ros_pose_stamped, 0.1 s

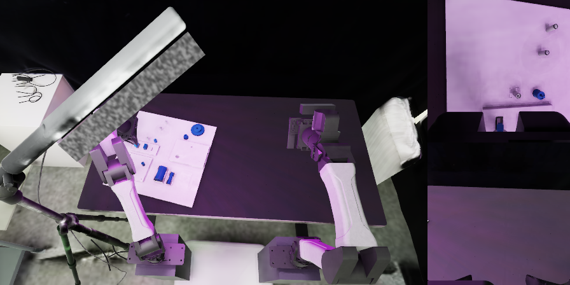R 343 -243 239, 75 2 -66, 2 -100 0, 73. L 431 397 44, 21 -25 -94, -20 -96 21, 7. Camera -105 27 998, 50 3 -87, 3 -100 -2
right_pose: {position: {x: 0.3434, y: -0.2435, z: 0.2391}, orientation: {x: -0.910, y: -0.009, z: -0.414, w: 0.005}}
right_gripper: {position: 0.0733}
left_pose: {position: {x: 0.4310, y: 0.3972, z: 0.0436}, orientation: {x: 0.982, y: -0.085, z: 0.118, w: 0.119}}
left_gripper: {position: 0.0068}

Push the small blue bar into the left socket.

left_pose: {position: {x: 0.4300, y: 0.3960, z: 0.0386}, orientation: {x: 0.982, y: -0.087, z: 0.112, w: 0.121}}
left_gripper: {position: 0.0000}
